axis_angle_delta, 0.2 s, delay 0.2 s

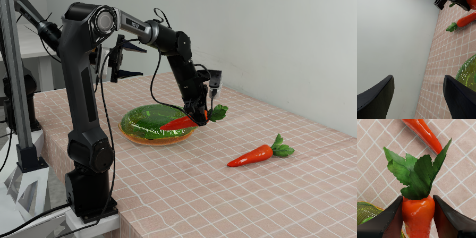R 340 -242 131, 36 -4 -93, -66 -72 -22, 35. L 293 10 237, 80 -58 -15, -34 -24 -91, 62. Camera -303 -1120 543, 51 78 -36, 84 -54 0

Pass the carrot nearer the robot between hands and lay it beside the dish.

right position: -1.3 9.5 4.6; rotation: 0.53 -0.83 -0.20 13.1; gripper: 0.0
left position: -2.8 -4.4 -2.2; rotation: -0.64 0.72 0.27 26.8; gripper: 6.0
